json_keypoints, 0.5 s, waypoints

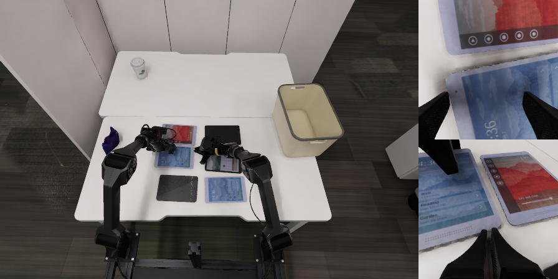R 475 16 10, 27 80 -54, 94 -33 -1, 4. L 458 189 30, 20 -9 -98, -18 -98 6, 91. Camera -152 -34 1096, 54 -1 -84, 1 -100 2
{"right": {"points": [442.2, -79.5, 74.4, 463.7, 20.3, 10.1, 486.6, 12.3, 10.0]}, "left": {"points": [434.1, 200.1, 147.4, 447.8, 134.0, 33.6, 467.9, 243.4, 27.0]}}

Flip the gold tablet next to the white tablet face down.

{"right": {"points": [427.7, -62.9, 64.3, 442.2, 37.3, -1.3, 465.3, 30.6, -1.9]}, "left": {"points": [384.7, 184.8, 147.5, 421.8, 103.4, 49.0, 462.9, 210.9, 43.0]}}
